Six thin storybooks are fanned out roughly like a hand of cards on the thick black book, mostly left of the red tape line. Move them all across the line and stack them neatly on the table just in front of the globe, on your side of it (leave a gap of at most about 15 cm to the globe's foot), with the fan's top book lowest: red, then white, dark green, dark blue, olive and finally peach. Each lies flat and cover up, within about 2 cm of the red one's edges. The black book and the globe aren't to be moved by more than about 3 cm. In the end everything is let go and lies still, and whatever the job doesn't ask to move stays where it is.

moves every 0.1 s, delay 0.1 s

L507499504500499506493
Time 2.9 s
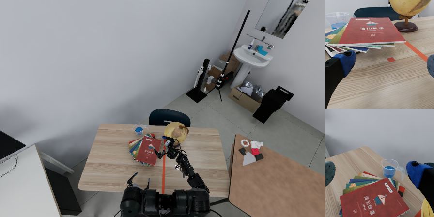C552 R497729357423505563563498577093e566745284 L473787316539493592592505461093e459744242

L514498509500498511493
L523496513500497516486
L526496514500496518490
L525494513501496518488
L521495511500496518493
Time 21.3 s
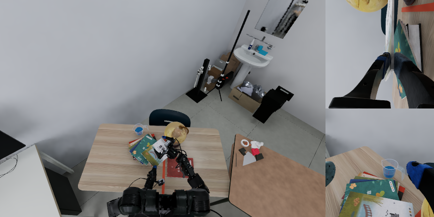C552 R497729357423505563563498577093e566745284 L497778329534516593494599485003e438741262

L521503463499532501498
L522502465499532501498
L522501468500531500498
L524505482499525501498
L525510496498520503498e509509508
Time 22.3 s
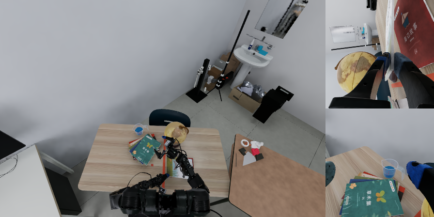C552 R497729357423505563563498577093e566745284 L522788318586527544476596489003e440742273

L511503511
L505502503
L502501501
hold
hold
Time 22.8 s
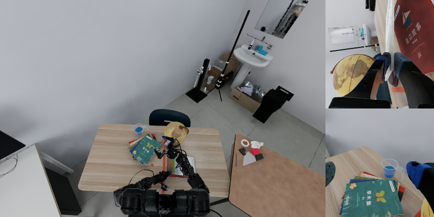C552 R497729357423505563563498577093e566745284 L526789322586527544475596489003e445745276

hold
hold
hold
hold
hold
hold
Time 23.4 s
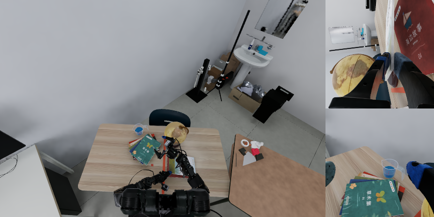C552 R497729357423505563563498577093e566745284 L526789322586527544476596488003e445745276

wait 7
L501507500499500502498
L501513501498499504498
L500514500496500507514
L498512499495500510506
L498513500493500515516
L498514500492500518511
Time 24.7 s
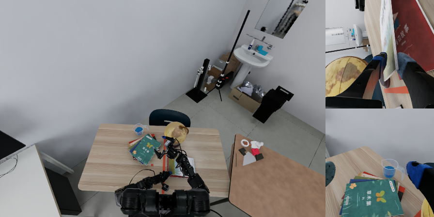C552 R497729357423505563563498577093e566745284 L526794322582538542466592482013e447745277

L499515502492500519524
L501516502492500518517
L502514502491500518522e515505506
L501513501491500518514e516505507
L490504497495499511507
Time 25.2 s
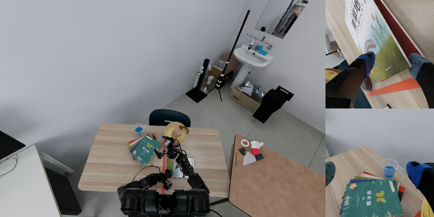C552 R497729357423505563563498577093e566745284 L526803322563571531437570467050e448745279

L479498492499499504500
L464493491503491501500
L456490491506485500500
L456482492508478496500
L456478494510473495500
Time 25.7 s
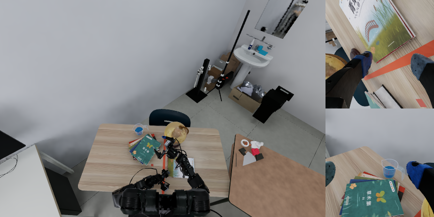C552 R497729357423505563563498577093e566745284 L515797321559567546444574464050e443743274

L457478495511471494500
L459481495511472494500
L458490500510472494500
L459496504511471494500
L460502508511472495500
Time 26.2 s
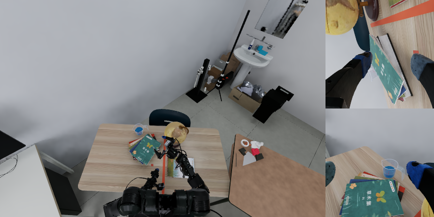C552 R497729357423505563563498577093e566745284 L494785325530542586479591464050e438740258

L464506508510473495500
L468507509509476496500
L473506508508479496500
L481505505505486498500
L487504503502491500500
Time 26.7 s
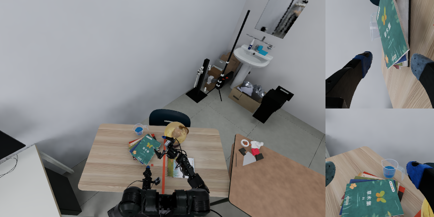C552 R497729357423505563563498577093e566745284 L480786329499525597501597475050e444743254

L493503501501496501500
L496502499
L498502499
L498502499
L498502499
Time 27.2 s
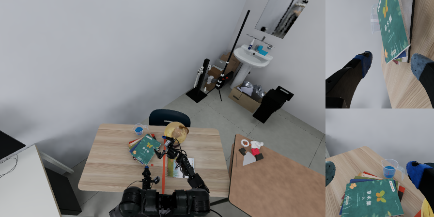C552 R497729357423505563563498577093e566745284 L479786330496524597503597476050e445744253

L497502499
L498502499
L498501499
hold
hold
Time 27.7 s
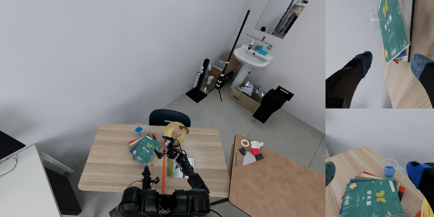C552 R497729357423505563563498577093e566745284 L478786330495524597502597476050e446744253

hold
hold
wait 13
L500506507
L499511513
L499513520
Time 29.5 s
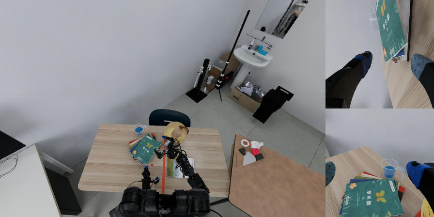C552 R497729357423505563563498577093e566745284 L477789331495525597500597475050e446744255

L500512524
L501507525
L501503525
L501498523
L501497520
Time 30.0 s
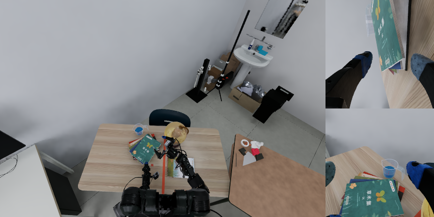C552 R497729357423505563563498577093e566745284 L477793341495525597500597475050e449747260

L501493513502500499482
L502491507503500499482
L502490503503501499473
L502488502504501499482
L501485500504500500481e500499493
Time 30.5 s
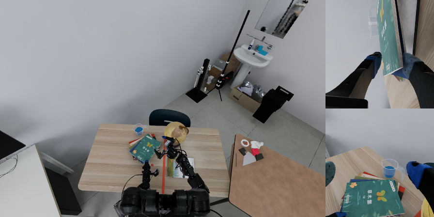C552 R497729357423505563563498577093e566745284 L477790344495522597500597478022e449747262

L501483499504500500490e500499491
L501478498502500499490
L502474498
L501476499
L501481500503500498500
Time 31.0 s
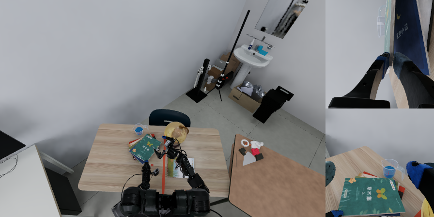C552 R497729357423505563563498577093e566745284 L477782343495520598499598480004e447746259

L500489501
L500494501
L500496501
L501495502
L501495502
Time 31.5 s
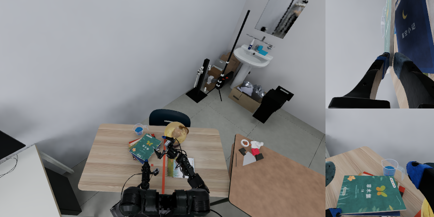C552 R497729357423505563563498577093e566745284 L477779342495519598500598481004e446745258

L501496501
L500498501
hold
hold
hold
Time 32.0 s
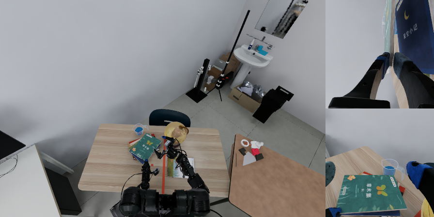C552 R497729357423505563563498577093e566745284 L477778343495518598501598482004e444744258

hold
L510500489500509501498
L520500477500518501498
L531502464499529500498
L534504457498533500498
L534503455498534501498
L534503454499534501498
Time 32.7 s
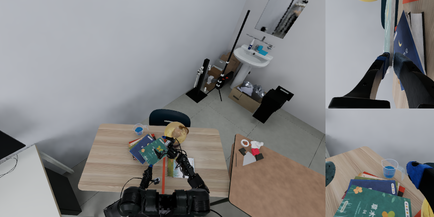C552 R497729357423505563563498577093e566745284 L491778328539517591493599484004e437739256

L534502455499534501498
L534502456499533501498
L535505471498527501498
L537506487498522501498
L539512511498513502498
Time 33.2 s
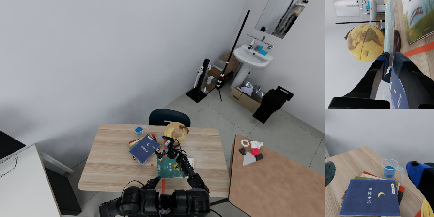C552 R497729357423505563563498577093e566745284 L506780311576521561484598487004e433735259

L543515527498507502498
L540513532498503501498
L535510529498502501498
L524505518
L515502510
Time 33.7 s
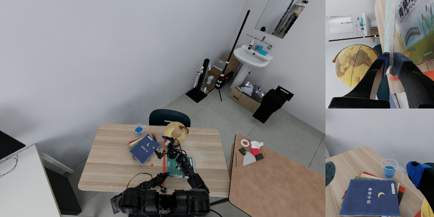C552 R497729357423505563563498577093e566745284 L522787321581527552477596486004e443744268

L507501503
L504501500
L503500499
L503499499
L503499499
L503499499
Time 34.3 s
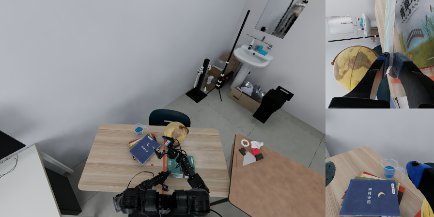C552 R497729357423505563563498577093e566745284 L524788323581527552477596486004e446746270

L502500499
hold
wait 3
L500506499499500502498
L499513499499501503498
L499514499496501506514
